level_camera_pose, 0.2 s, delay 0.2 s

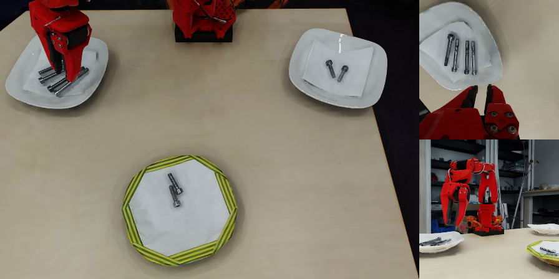R -199 384 311, -28 94 -21, 80 11 -58, 12. Camera 457, 0 88 47, 100 0 0
R450596328472594479580511442012

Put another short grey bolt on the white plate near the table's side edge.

R455596324474594478587512452011
